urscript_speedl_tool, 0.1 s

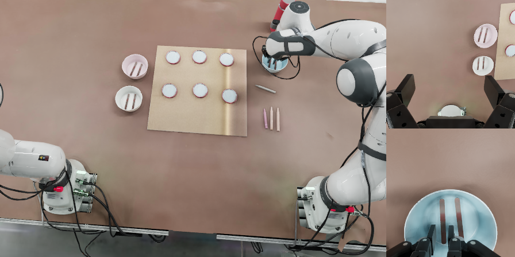R 378 1169 725, 0 100 -1, 97 0 -26, 20. L -453 728 722, 3 100 -2, 99 -3 -14, 88. Camera 1206, 1 95 32, 100 -1 0

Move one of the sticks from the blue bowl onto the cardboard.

speedl(in_tool([-0.002, 0.000, 0.024, 0.00, 0.00, 0.00]), a=5) # right
rq_move(197) # right
speedl(in_tool([0.000, 0.000, 0.000, 0.00, 0.00, 0.00]), a=5) # left
rq_move(0) # left
